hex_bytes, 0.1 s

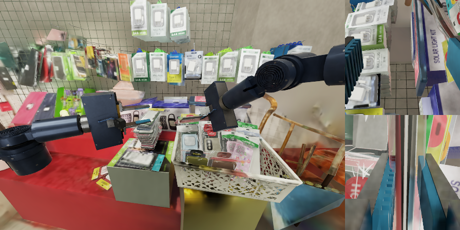R 134 202 480, -23 61 76, -15 -79 59, 12. L -89 146 368, 90 0 44, 0 100 0, 45. Base. Camera 690, 0 38 93, 100 0 0

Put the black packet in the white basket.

7707BD79089D79C847FFF80080080080080080083C800800800
